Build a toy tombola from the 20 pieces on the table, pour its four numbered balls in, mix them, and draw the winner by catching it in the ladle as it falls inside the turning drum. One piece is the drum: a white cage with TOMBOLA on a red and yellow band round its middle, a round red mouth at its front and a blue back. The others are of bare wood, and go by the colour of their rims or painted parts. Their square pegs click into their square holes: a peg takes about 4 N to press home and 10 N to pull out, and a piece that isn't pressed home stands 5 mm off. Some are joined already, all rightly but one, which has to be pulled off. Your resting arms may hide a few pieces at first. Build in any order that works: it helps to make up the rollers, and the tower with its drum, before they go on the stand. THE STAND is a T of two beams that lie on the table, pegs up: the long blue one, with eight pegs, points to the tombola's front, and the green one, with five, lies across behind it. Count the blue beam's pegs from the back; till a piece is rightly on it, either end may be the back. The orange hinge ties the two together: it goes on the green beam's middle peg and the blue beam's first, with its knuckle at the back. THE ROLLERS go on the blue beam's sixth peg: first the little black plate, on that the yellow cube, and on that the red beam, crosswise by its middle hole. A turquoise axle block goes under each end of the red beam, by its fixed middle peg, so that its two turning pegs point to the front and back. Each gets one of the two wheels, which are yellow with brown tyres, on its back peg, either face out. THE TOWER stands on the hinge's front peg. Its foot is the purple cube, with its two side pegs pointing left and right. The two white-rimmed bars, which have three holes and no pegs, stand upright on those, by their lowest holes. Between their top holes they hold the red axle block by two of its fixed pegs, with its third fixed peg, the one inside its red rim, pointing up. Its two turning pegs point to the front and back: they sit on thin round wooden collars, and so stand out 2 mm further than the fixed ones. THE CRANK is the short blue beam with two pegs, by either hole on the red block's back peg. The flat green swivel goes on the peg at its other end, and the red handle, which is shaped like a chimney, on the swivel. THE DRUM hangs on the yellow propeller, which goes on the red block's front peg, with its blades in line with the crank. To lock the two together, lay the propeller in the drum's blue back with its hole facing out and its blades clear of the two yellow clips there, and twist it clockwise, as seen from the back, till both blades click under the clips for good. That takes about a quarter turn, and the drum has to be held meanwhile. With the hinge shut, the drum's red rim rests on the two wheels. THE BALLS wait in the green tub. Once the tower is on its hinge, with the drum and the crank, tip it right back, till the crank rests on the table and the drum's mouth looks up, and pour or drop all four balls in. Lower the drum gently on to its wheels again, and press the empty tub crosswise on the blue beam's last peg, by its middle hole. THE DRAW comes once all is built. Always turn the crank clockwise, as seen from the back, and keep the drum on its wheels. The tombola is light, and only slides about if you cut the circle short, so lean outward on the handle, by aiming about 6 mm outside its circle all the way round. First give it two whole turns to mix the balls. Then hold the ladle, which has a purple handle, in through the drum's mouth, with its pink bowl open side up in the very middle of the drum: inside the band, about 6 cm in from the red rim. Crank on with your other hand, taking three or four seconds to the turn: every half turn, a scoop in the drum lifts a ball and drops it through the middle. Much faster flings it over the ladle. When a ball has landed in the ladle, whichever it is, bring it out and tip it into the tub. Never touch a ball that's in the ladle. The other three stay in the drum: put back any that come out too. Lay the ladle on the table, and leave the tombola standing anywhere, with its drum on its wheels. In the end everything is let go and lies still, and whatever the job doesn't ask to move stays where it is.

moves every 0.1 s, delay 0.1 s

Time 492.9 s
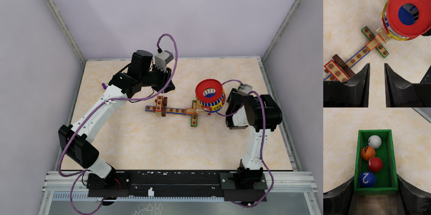C560 R600736401550522584586500449052 L504670373574551544563471428022

R500499500501500500487
R500498500501500500487
R500499500501500500487
hold
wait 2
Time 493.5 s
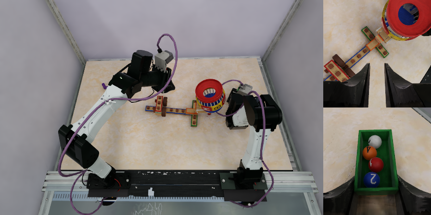C560 R600736402550522584586500449052 L504670373574551544563471428022

hold
R500500499499500500490
R500501497497500500490
R500496495494500500490
R500491493492500500490
R498475490490499499490
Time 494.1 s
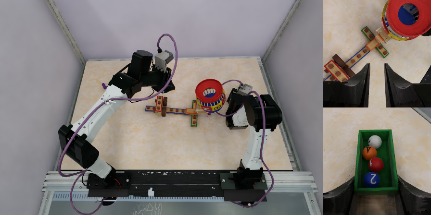C560 R600736401550522584586499449052 L504670373574551544563471428022

R496460489490499499490
R494444489493498500490
R492438490494498500490
R490439491494498500490
